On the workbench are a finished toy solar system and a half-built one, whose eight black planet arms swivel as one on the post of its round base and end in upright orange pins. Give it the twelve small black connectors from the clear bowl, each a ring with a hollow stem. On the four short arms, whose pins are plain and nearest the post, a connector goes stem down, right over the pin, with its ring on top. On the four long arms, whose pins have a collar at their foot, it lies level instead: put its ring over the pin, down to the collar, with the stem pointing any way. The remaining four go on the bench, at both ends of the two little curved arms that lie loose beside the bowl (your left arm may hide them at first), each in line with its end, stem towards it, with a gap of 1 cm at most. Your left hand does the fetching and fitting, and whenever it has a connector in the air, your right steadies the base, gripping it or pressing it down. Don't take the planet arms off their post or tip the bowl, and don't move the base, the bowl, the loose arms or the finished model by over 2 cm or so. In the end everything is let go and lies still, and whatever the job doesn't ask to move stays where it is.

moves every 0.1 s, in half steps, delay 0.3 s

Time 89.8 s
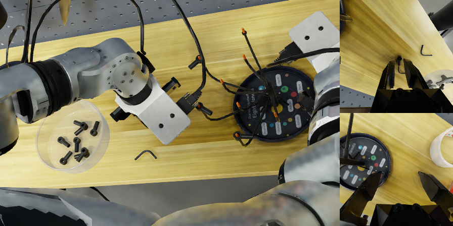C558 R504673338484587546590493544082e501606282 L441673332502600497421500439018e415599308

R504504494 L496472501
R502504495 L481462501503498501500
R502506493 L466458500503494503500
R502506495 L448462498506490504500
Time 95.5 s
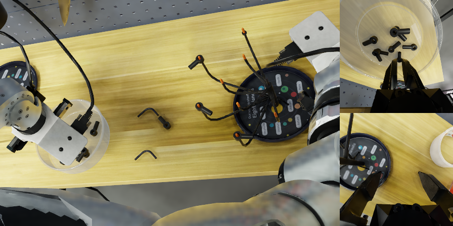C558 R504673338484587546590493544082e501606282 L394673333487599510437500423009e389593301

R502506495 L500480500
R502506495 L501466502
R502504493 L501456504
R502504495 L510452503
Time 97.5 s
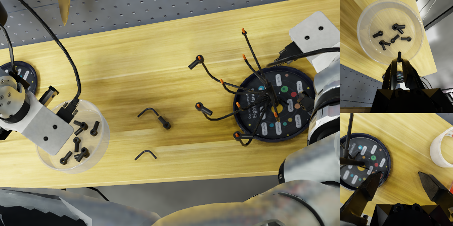C558 R504673338484587546590493544082e501606282 L394663333487599510436500423010e384586300

R504506494 L530496478492474490500
R502504495 L542496471492466486500
R502504495 L544496470492460486500
R504504494 L549496471492456484500
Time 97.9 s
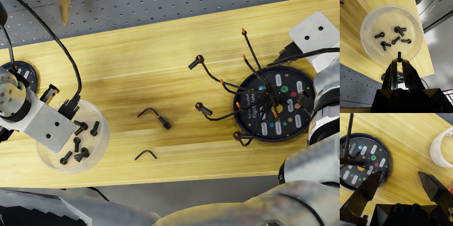C558 R504673338484587546589493544082e501606282 L396662331489599507444500417010e384586300

R502504493 L548494473492454484500
R502504493 L548496473494454483500
R502504495 L545498472496454484500
R502506495 L543498477498454484500
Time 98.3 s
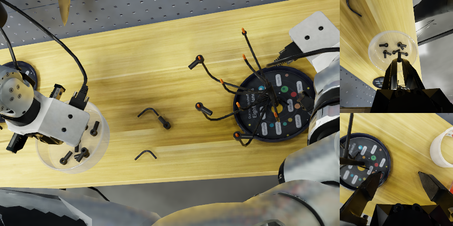C558 R504673338484587546590493544082e501606282 L404661326497600501467500406009e384587299

R502506495 L540500481499454485500
R504504494 L537500484499454487500
R504504494 L534502483500454489500
R502504495 L529504487502454489500
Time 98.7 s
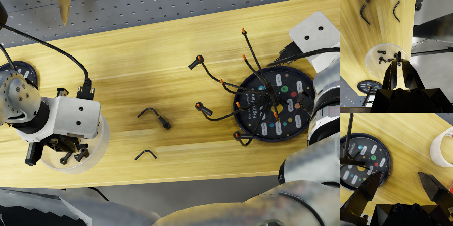C558 R504673338484587546589493544082e501606282 L410661322505600499495499400010e384590297

R502504495 L529506487503454490500
R502504495 L525506493503454492500
R502504495 L521506494503454492500
R502504495 L516508496504456494500
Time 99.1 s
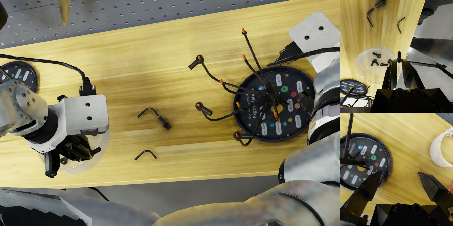C558 R504673338484587546589493544082e501606282 L415663319511599501523498403009e384594294

R502504495 L512510498503458497500
R502504495 L509506501503472497500
R502504495 L504508500502482499500
R504504494 L502512499502486499500
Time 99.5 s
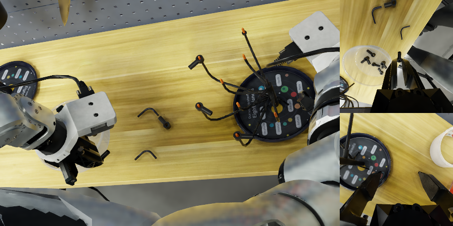C558 R504673338484587546590493544082e501606282 L418665317513599506549499413010e386600291

R504504494 L506514498501486497500
R502504493 L503514497502492499500
R502504495 L504512499500496500500
R502504495 L504508499
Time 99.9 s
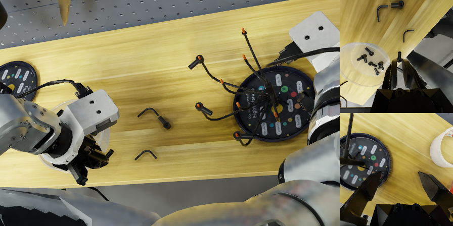C558 R504673338484587546590493544082e501606282 L418667317513599508558499418010e387603289

R504506494 L504506499
R504506494 L506502498
R502504495 L506502498
R502504495 L507500497
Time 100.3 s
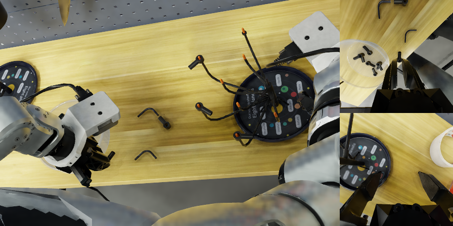C558 R504673338484587546590493544082e501606282 L418668318512599508560499420010e388604288

R502504493 L507500497
R504504494 L506500498
R502504495
R502506495
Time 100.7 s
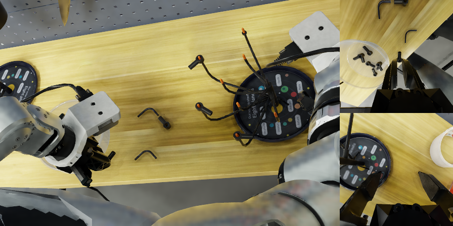C558 R504673338484587546590493544082e501606282 L418668318512599508560499420010e388604288

R504504494
R503506492
R502504495
R502504495
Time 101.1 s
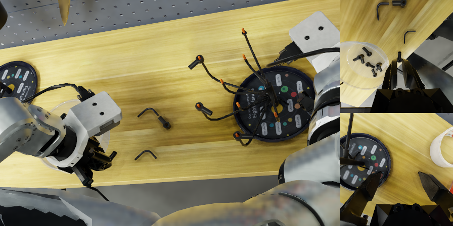C558 R504673338484587546589493544082e501606282 L419668317513599508559499420010e388604288

R502504495 L501502497
R502504495 L505504496
R502504495 L511510494
R502504495 L513512495
R502504495 L507510495
R502504495 L503512497
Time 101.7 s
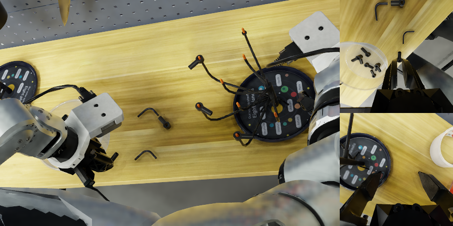C558 R504673338484587546589493544082e501606282 L420669317513599508559499419010e389605288

R504504494 L503512497
R502504495 L505514496
R502504495 L502512499
R502504495 L500514500
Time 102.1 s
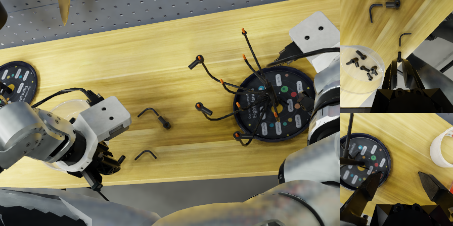C558 R504673338484587546589493544082e501606282 L422670316513599508559498419010e391606287

R502504495 L498510501
R502504495 L498508501
R504504494 L500504500
R502504495
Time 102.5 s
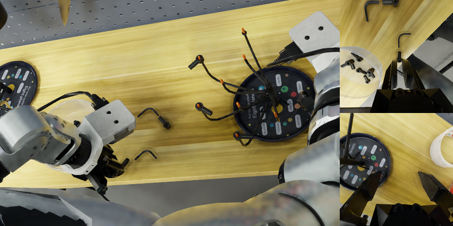C558 R504673338484587546589493544082e501606282 L422672316513599508559499420010e391607287

R502504495
R502504495
R504504494
R502504495
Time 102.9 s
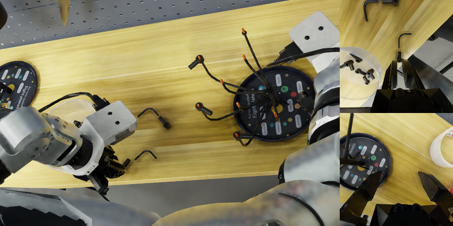C558 R504673338484587546589493544082e501606282 L422673316513599508559499420010e392607287

R502504495
R504504494
R502504495 L501500502502500499508
R502504495 L500500500502500499508
R504504494 L500500500500500500506
R502504495
R502504495
R502504495
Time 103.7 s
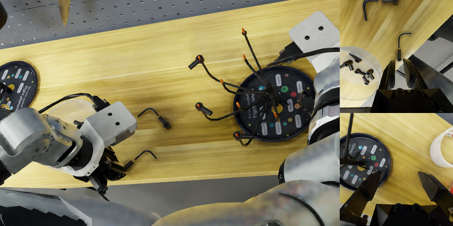C558 R504673338484587546589493544082e501606282 L422673315513599508559499420017e392607287

R502504495 L500496500
R502504495 L500492500
R504504494 L501480502
R504504494 L499472503
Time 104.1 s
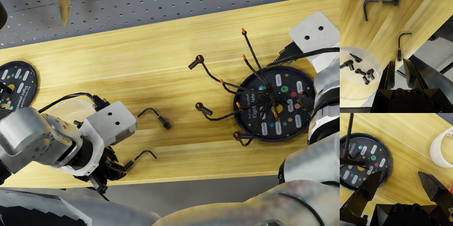C558 R504673338484587546589493544082e501606282 L422673316512599508559499420017e392607287

R502504493 L499468503498508501500
R502504495 L499466503497514503500
R504504494 L497472503494524507500
R502506493 L497480497489532511500
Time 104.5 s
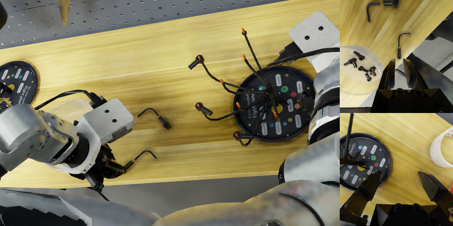C558 R504673338484587546590493544082e501606282 L422669316512599508558499419017e391606288

R502504495 L491486499489538515500
R504504494 L487490499489540517500
R504506494 L480492503491540516500
R502504495 L481494505493540515500
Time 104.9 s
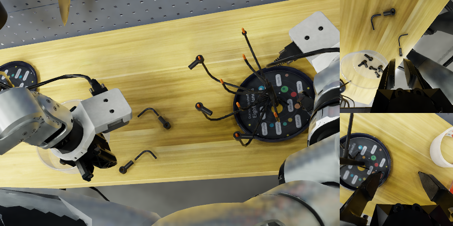C558 R504673338484587546590493544082e501606282 L422664318508600503543499410017e390601294

R502504495 L478494510493540515500
R504504494 L477494513495542515500
R502504495 L471494520497542516500
R502504495 L470496522499542513500
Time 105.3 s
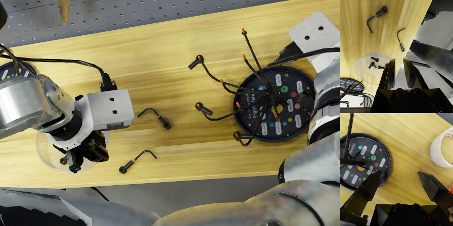C558 R504673338484587546589493544082e501606282 L420662319500600498519498402017e391595301

R502504495 L468498527499542513500
R502504495 L466498530501544513500
R502504495 L466498534500544511500
R502504495 L462500536502544510500
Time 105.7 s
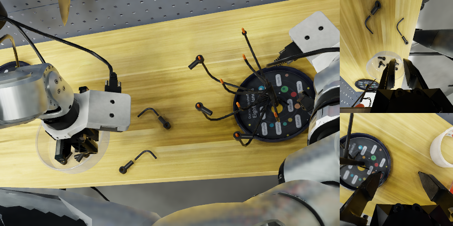C558 R504673338484587546589493544082e501606282 L415661323492600498494497400017e392590305

R502504495 L461500543501544508500
R504504494 L459500545503544507500
R504504494 L459500545502540506500
R502504495 L462500540502534506500
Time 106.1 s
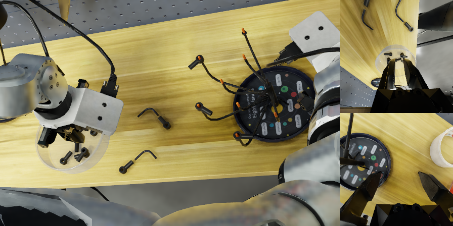C558 R504673338484587546590493544082e501606282 L410661328486599501467496406017e392587306

R502504495 L467500536501528504500
R502504495 L476498526503516503500
R502504495 L481498522505512502500
R502504495 L485498523504512500500
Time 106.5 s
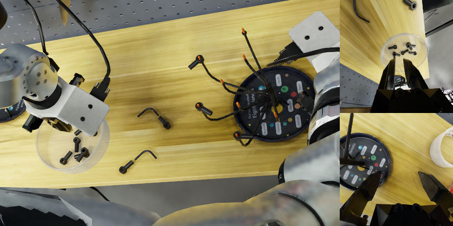C558 R504673338484587546590493544082e501606282 L405662334485599504447495415017e392586307

R502504495 L481500524504512500500
R502504495 L481500524504510500500
R502504495 L488498519504508500500
R502504495 L489500517504506500500
